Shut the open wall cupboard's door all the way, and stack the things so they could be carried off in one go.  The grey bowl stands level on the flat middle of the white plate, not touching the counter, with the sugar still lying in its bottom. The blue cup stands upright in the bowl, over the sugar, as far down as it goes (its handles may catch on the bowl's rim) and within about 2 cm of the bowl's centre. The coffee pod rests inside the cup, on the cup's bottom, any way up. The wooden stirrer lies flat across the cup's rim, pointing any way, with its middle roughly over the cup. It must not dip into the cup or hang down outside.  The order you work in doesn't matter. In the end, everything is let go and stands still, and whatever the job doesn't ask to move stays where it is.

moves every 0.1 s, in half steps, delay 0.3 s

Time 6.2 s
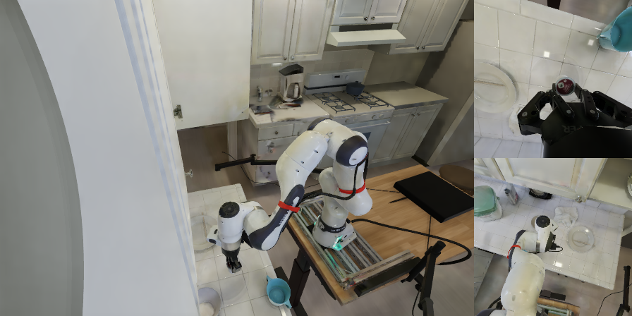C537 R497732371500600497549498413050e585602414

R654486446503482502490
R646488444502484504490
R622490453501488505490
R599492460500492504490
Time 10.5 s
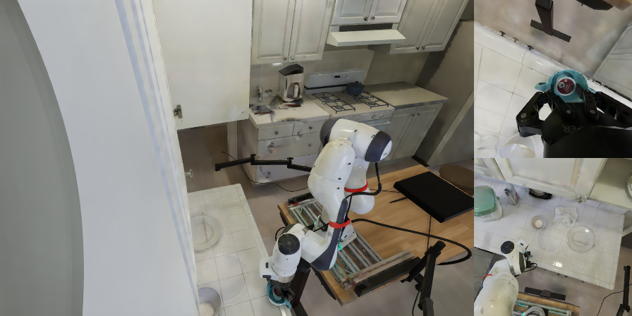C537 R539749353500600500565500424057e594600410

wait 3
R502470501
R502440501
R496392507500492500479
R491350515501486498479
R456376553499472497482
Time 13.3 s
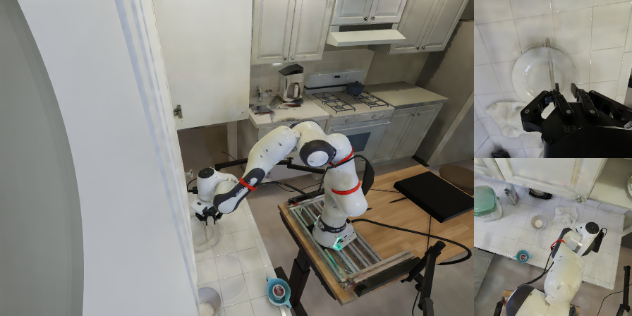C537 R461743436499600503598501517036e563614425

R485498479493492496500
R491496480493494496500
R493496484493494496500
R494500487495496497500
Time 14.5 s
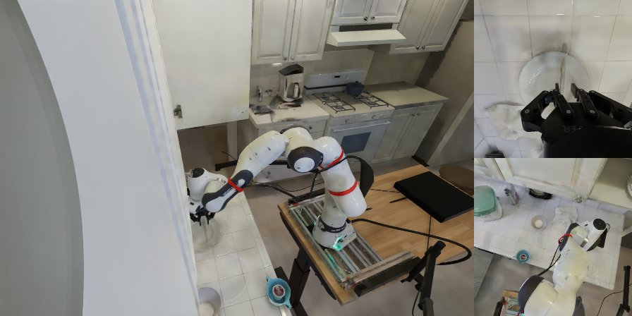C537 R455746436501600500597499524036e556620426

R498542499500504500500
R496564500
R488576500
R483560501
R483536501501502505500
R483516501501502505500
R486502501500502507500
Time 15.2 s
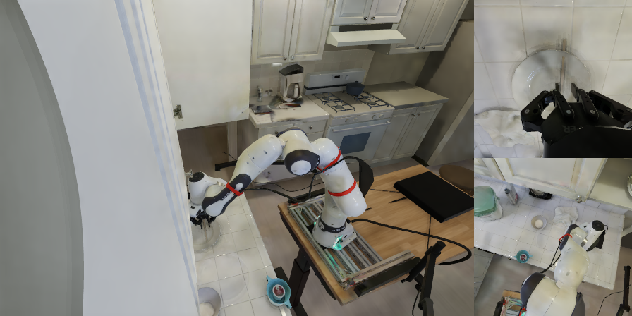C537 R456754435503600499597497524036e554623426

R488500500500502507500
R490502501501502505500
R496502500
hold
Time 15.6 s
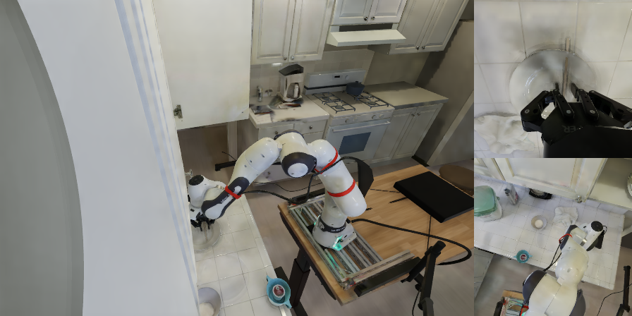C537 R455757435503600500597497524036e552625426

R500504500501502503464
R502502501500502500464
R504502500500502500466
R506500501500502500476
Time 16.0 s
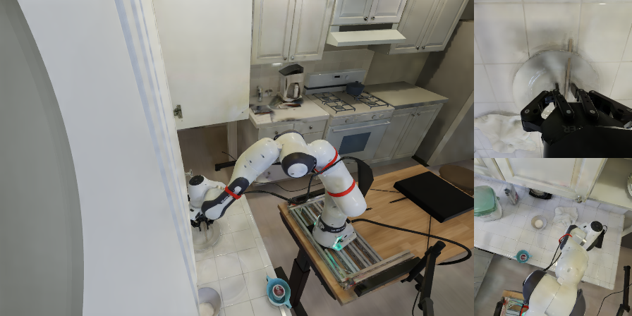C537 R454757435500600500597500524034e552625426

R506500501500500500485
R506500501501500498495
R506500501
R506500501
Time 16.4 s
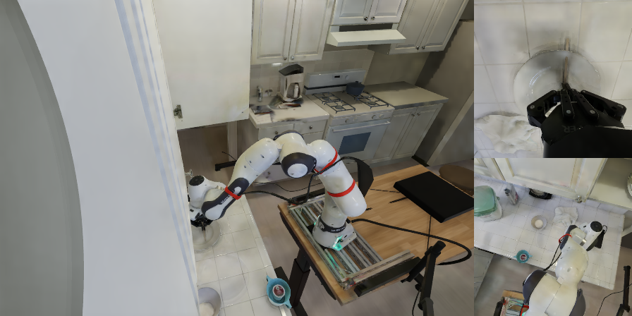C537 R453757435500600500597500523004e552625426

R506500501
R506500501
R506500501
R506500501
R506500501
R507472500
R508444498
R530408474498500499496
R549378450496502500496
R581392416
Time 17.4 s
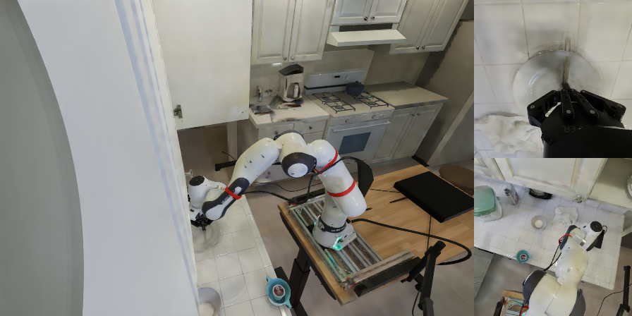C537 R454757435500600500597499522004e553624426

R609416393
R628448379497500498496
R634470376
R629478380496502502496
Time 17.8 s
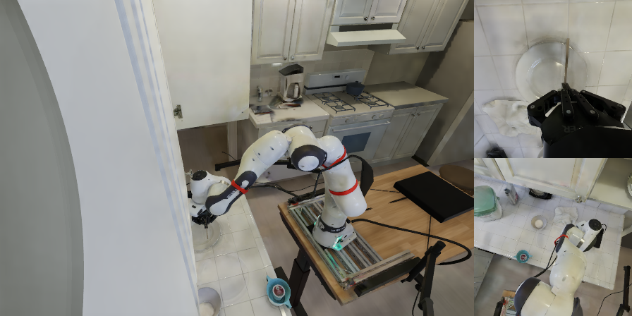C537 R460745428501600499598500522004e560616425

R624480384497502505496
R621478386497504505496
R619474385497504505496
R616474386496504507496
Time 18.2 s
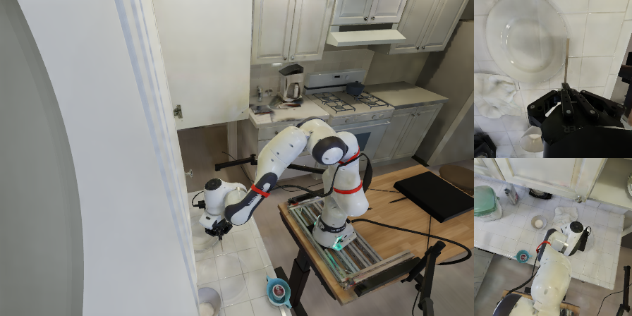C537 R480742408504600497598497522004e573607421

R613474384496502507496
R613474384496502507496
R611474383496504507496
R609474382494504506496
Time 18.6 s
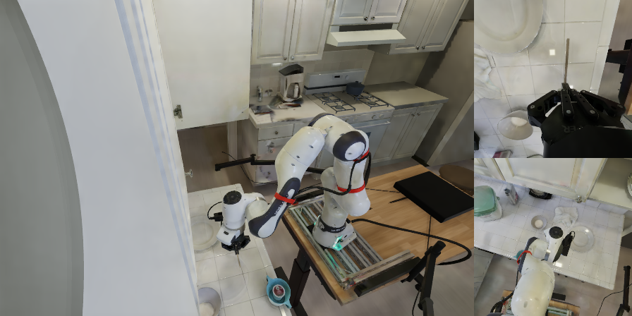C537 R500741390505600496598496521004e585602419

R609474379492506505496
R604478378492506505496
R603480377491506504496
R586482393491506504496
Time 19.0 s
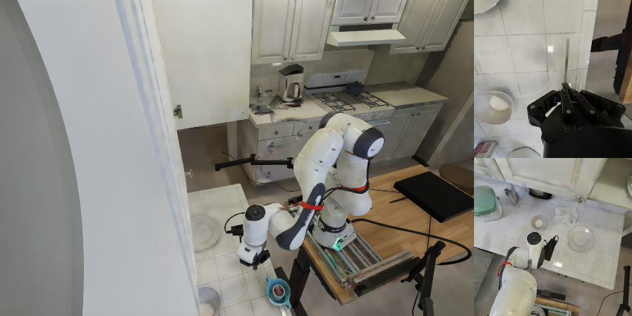C537 R519740372504600497598497522004e594599417

R570484407491506504496
R535484439491506504496
R508484463492506502496
R492484479492506502496
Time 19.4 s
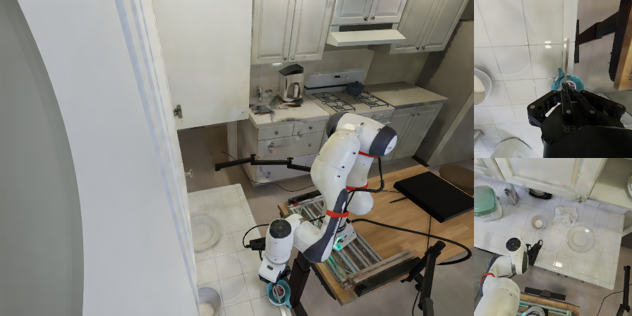C537 R536740356503600496598498521004e601597415

R487484483492504502496
R487484483492504502496
R487484483493504500496
R489484487
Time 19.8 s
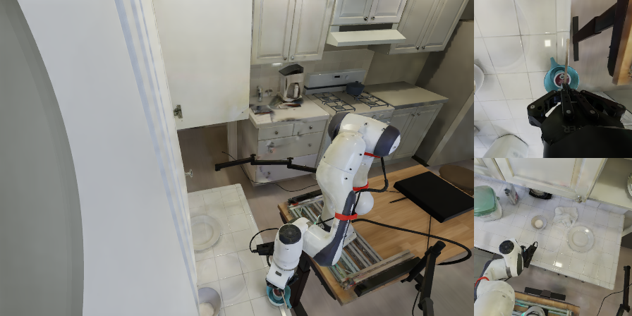C537 R541740352503600496598498520004e603597415

R491488488
R493492489
R495496492
R499500495
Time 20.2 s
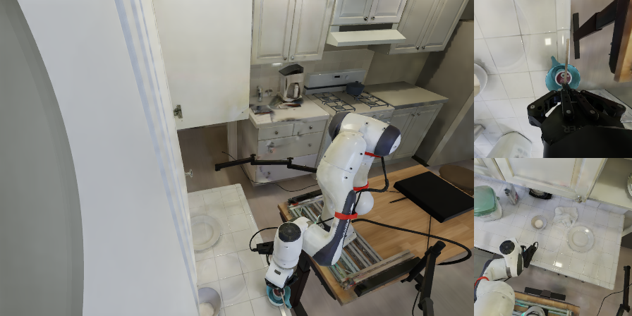C537 R540739351502600493598499518004e603597415

hold
hold
R502504501
R502504501
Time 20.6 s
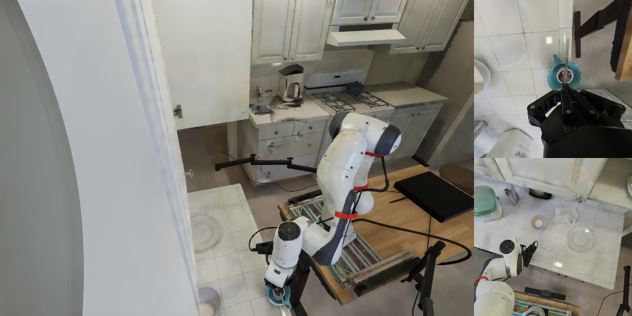C537 R539737349501600492598500518004e604597415

R502504501
R502504501
hold
hold
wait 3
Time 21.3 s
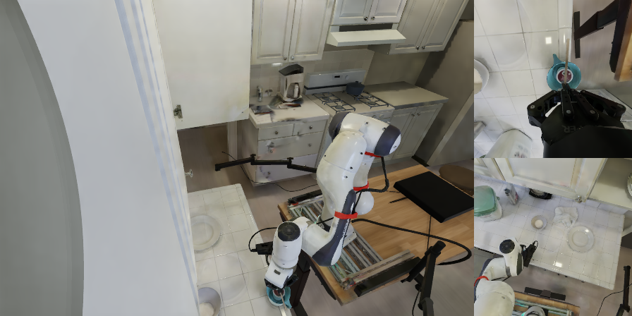C537 R539738350502600492598499519004e603597415

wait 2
R498514499
R496528495
R495538492
R492544490
R491534492
R490522494
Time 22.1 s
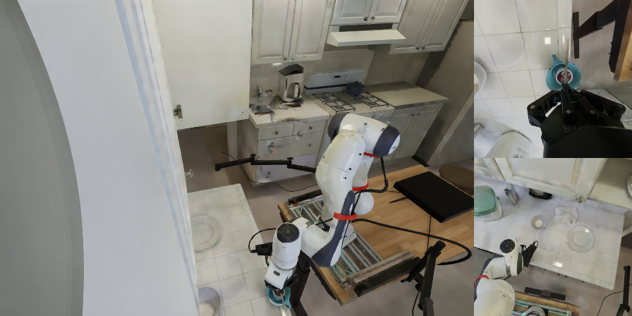C537 R540740350504600493598498519004e602598414

R489512495499500506496
R489504495499500506496
R490502497500500507496
R491502499500500507496
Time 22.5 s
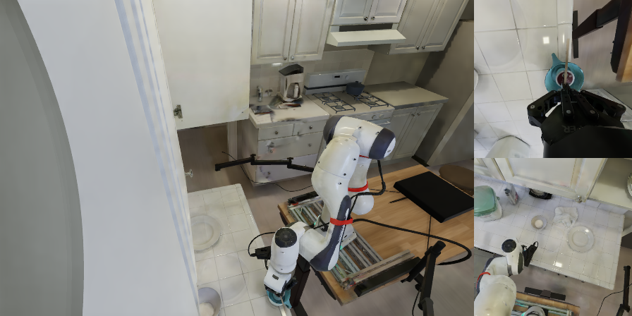C537 R540744349505600493598496518004e598599412

R496502500500500504520
R499502502501502503520
R502502504502502501519
R502502504500502500510
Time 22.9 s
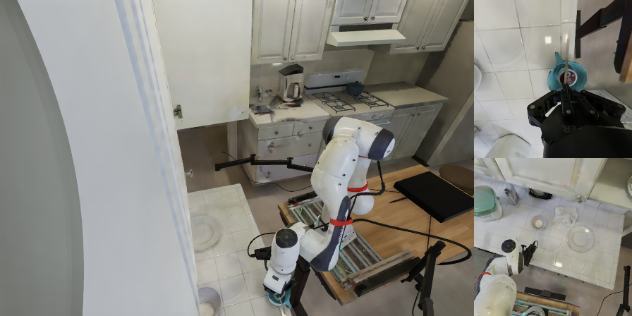C537 R538744348503600492598499519005e597599412

R502500504
R502500504
R502500504
hold
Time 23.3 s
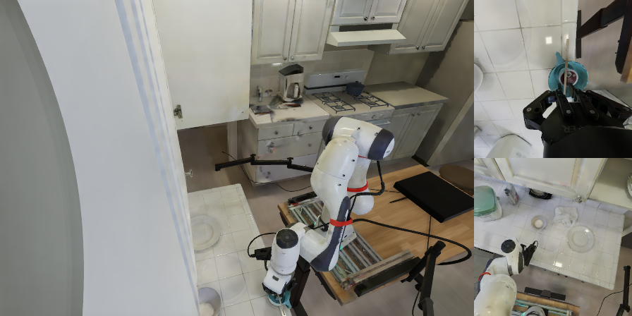C537 R538744348502600492598500519024e597599411

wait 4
R498472499501502503500
R497446498500502507500
R459424494502508515516
R425410492505512522516
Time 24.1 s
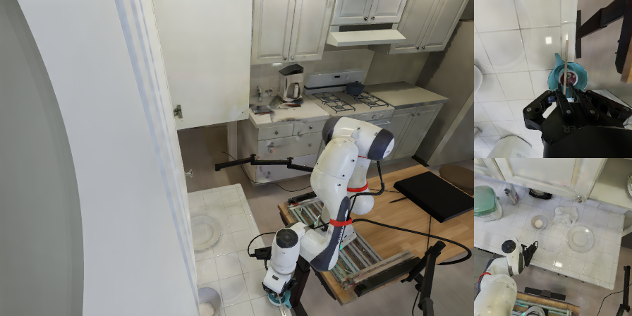C537 R538745349502600492598500518024e597599412

R387430490509514524514
R356454487509514524505
R339482484510514522500
R329504478509514520500
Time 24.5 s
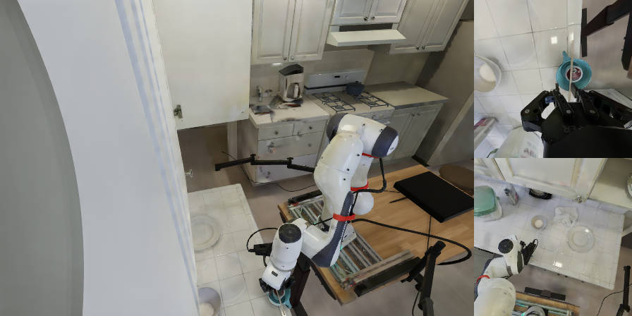C537 R531736347493599491599508514038e600598414

R326524471509516520500
R324536466506514520500
R348544466506512518500
R372548464505510515500
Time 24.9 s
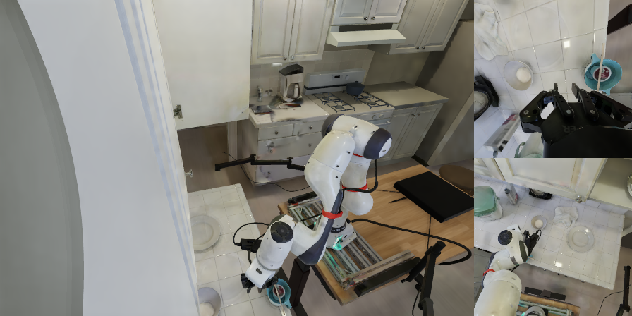C537 R510730346479598495597522507041e594599413

R415538470504506509500
R449526472503502507500
R471512478
R482504484
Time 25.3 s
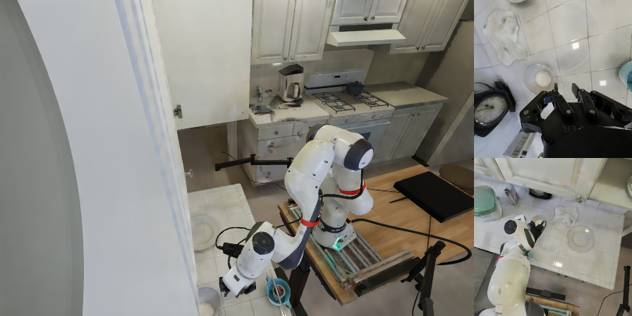C537 R488735344470595498595530501041e581606407

R484502488
R485504491
R488506493
R493506496
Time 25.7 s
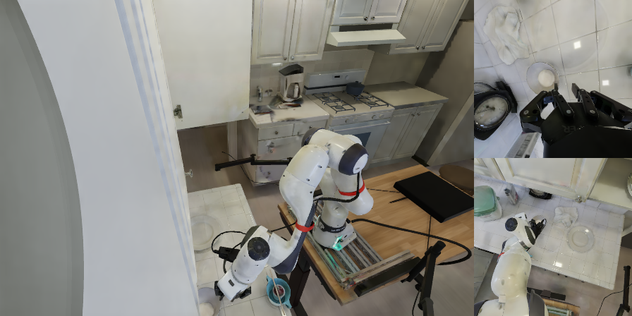C537 R486736342469595498595531501041e577608405

R497504498
hold
hold
R501498503
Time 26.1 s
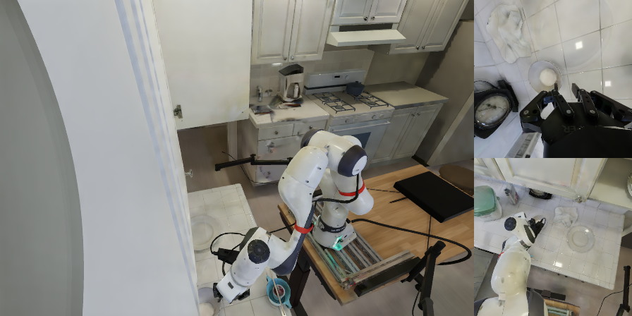C537 R485736341468595499595532501041e577609404

R502498504
R502498504
R502498504
R502498504
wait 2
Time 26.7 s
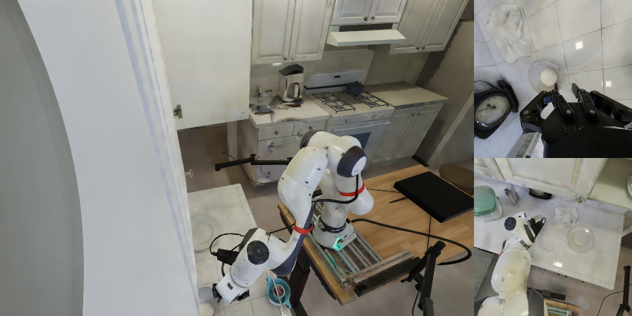C537 R484737341468595499595532501041e576609404

hold
hold
hold
hold
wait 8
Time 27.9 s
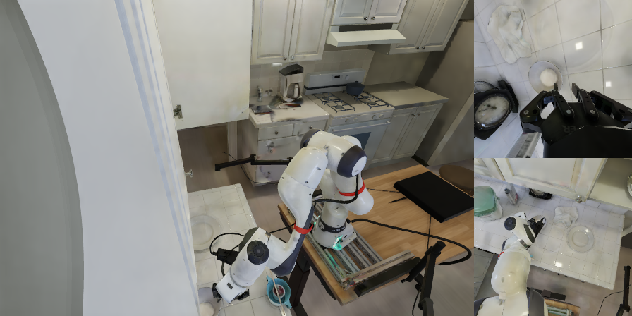C537 R484736341468595500595532501041e576609404

R491526499
R481552500
R468576499
R458594493
R458576484
R466554479
R474530477
R479516478
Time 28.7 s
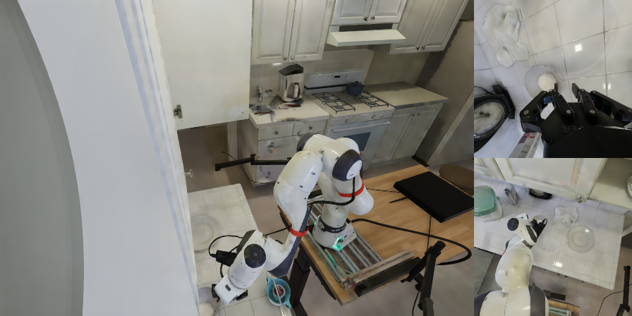C537 R483744344469595502595531502041e573612402

R482510480
R484510483
R487512487496500502460
R491512492497500501460
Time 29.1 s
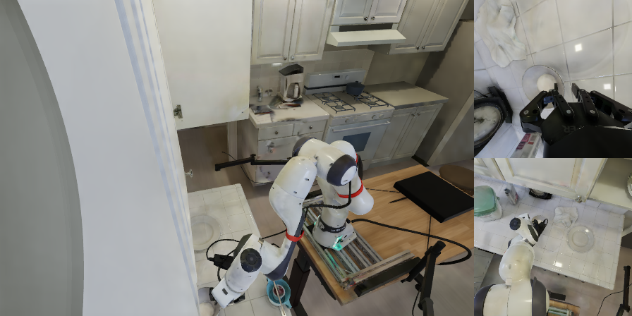C537 R481748342469595501595531502041e569615400

R493508496498500499462
R497502498500500500471
R500498500500500500481
R502496501500500500490
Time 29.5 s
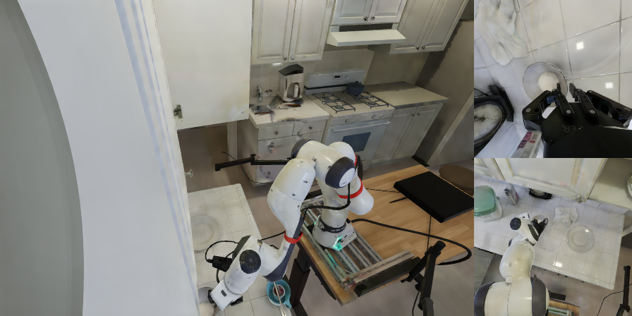C537 R479749341469595500595531501024e568616400

R502496501500500500495
R502496501500500500495
R502496501500500500495
R502496501
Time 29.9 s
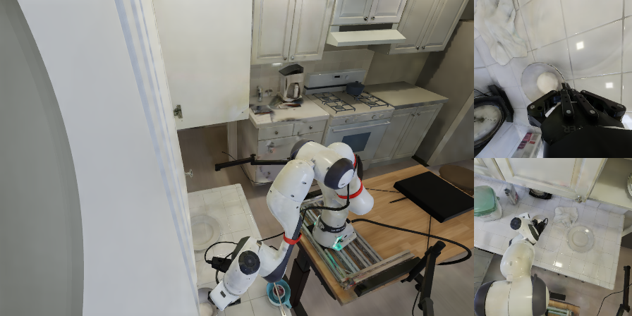C537 R479750341469595500595531501005e567616399

R502496501
R502496501
R502496501
R500468512
R497442520500502500495
R490440571500506500495
R487450621502508497495
R492470664503508495495
R495484682501508494495
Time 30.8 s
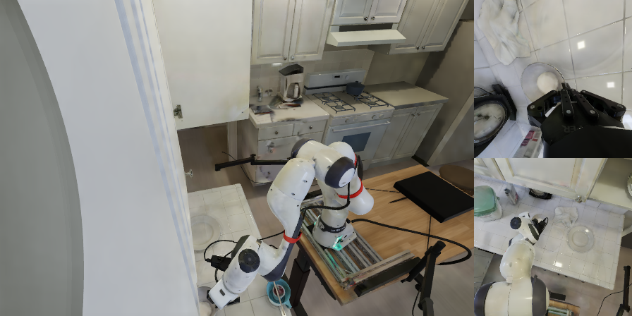C537 R477746341467594499594533500005e568615401

R496490680500508496495
R497490674498506496495
R497490667498506496495
R496488664498506496495
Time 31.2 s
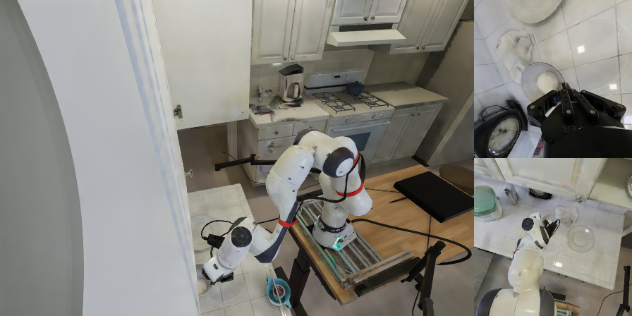C537 R471742363467594502594533495005e570611409

R493488662497506498495
R491488661498506499495
R491490661498506499495
R490494660498506499495
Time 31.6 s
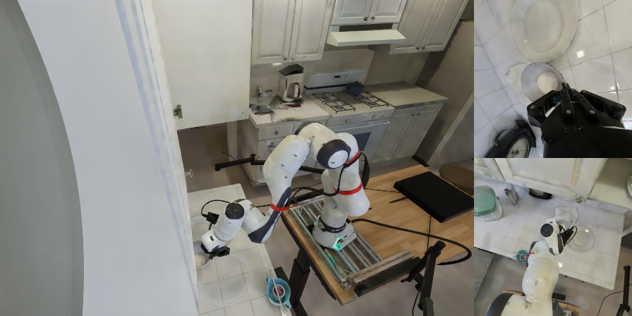C537 R467741390468595504594532490005e571608418

R492496636
R494500614
R501502564
R504502524
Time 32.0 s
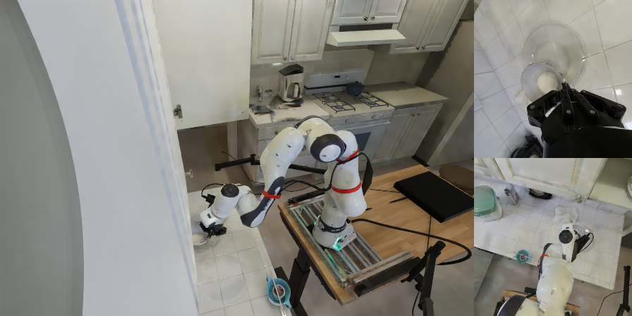C537 R463740416469595506594532486005e572608425

R507504497
R507504485
R506504490
R508504495
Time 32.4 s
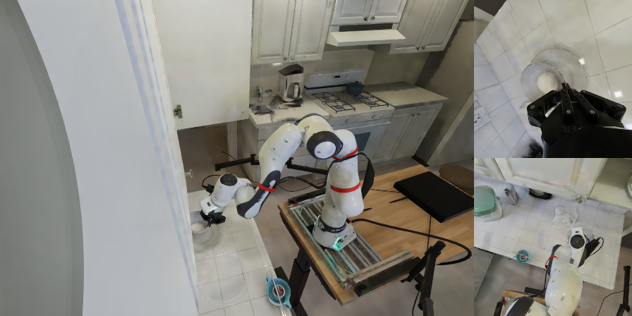C537 R462739429469595507594532485005e572608429

R507504500
R506504501
hold
hold
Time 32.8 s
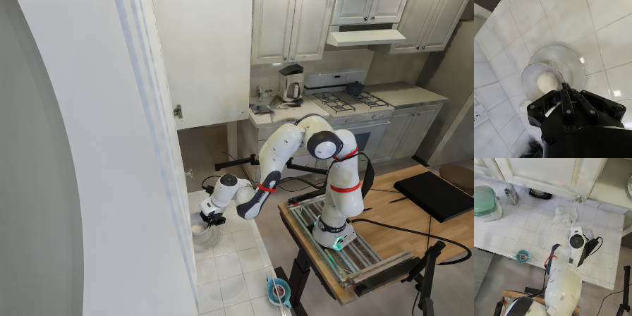C537 R463740427469595505594531485005e572608429

hold
hold
hold
hold
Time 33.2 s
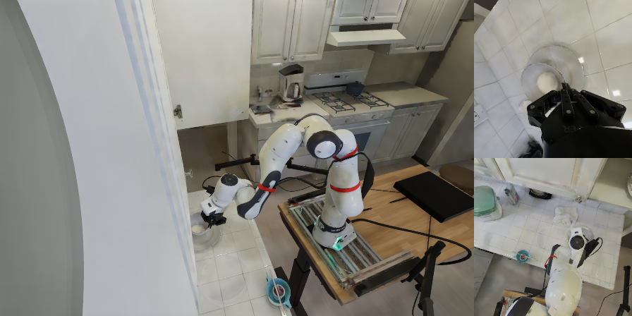C537 R463740427469595505594531486005e571608429

hold
R497514501500502500495
R496530500
R493544500
R490556501
R490546501
R488530500
R486516501
R485506502
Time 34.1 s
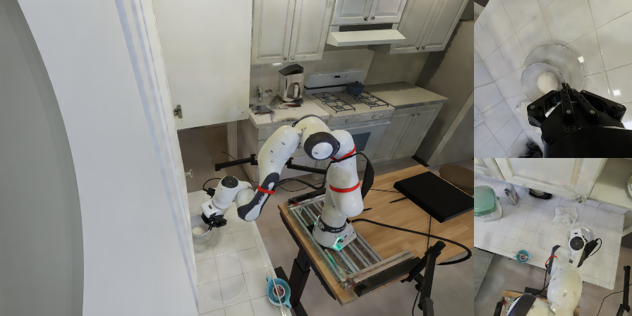C537 R464745427469595504594531485005e569609430

R485504502
R485504502
R486506501502502501529
R490506501502502501529
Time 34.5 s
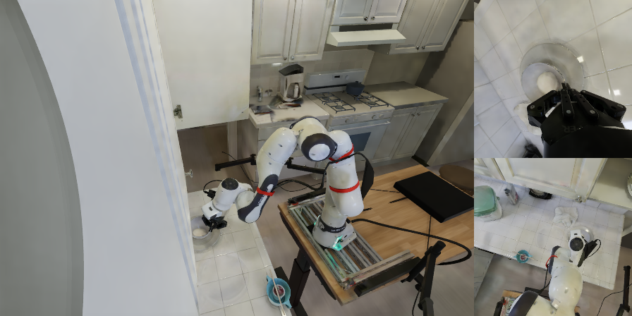C537 R464747427469595503594531485005e567611430

R495506501500502500528
R499506502501500498519
R502504501501500498510
R503504499
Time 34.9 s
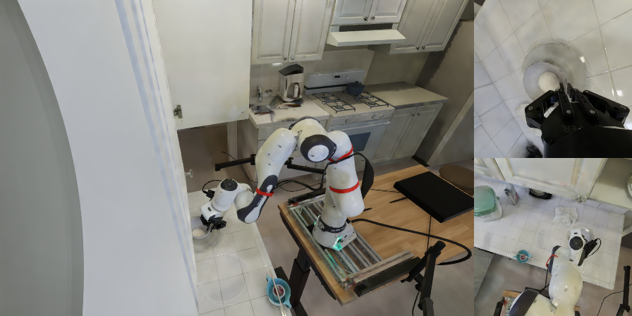C537 R462747427469595505594532485020e567611429

hold
hold
hold
hold
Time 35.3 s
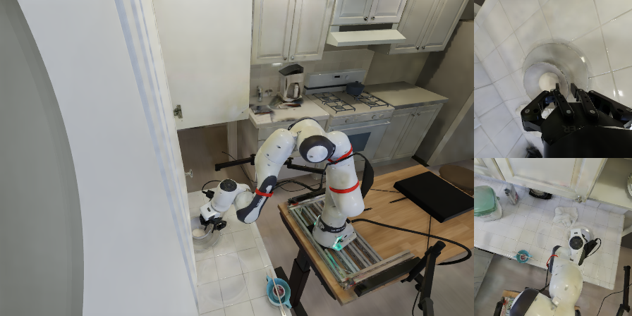C537 R462748427469595505594532485034e566611429

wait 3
R512472500
R520448498
R540404492
R559368484498498499500
R602386452498496496500
R636420426499492495500
R661462404499490495500
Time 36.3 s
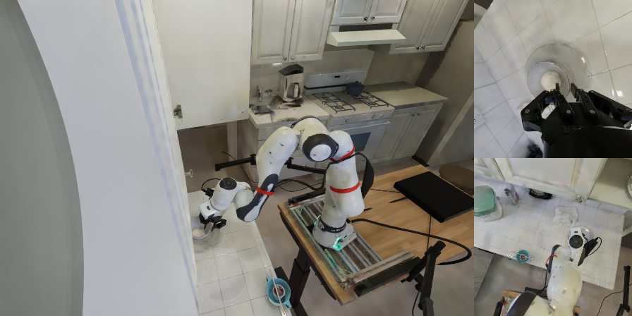C537 R462739426469595506593532484034e572608428

R670490393497492493500
R669500392497494493500
R664500396499494495500
R660498398499494497500
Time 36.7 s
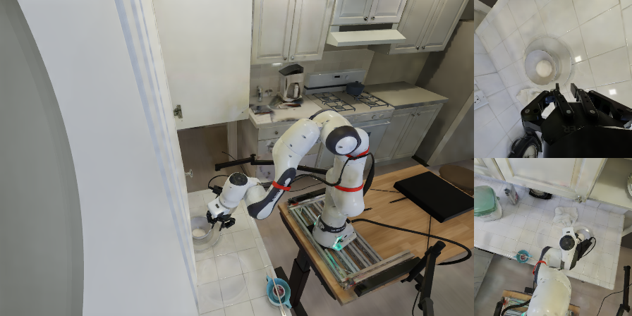C537 R478731412470595504595530489034e587600425

R656496401499494497500
R654494404501494498500
R652494408501494498500
R651496409
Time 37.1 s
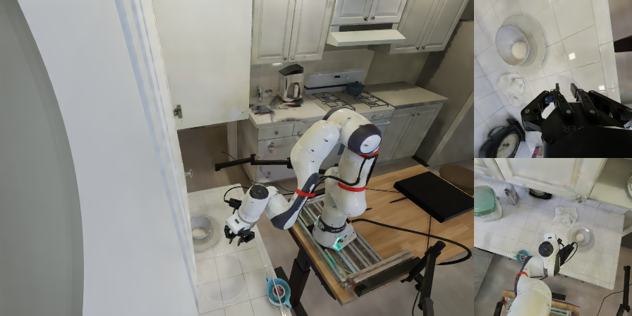C537 R499732394474596502596526492034e600597422

R648496410499496497500
R647498412499496497500
R643498414501496498500
R640502416501496498500
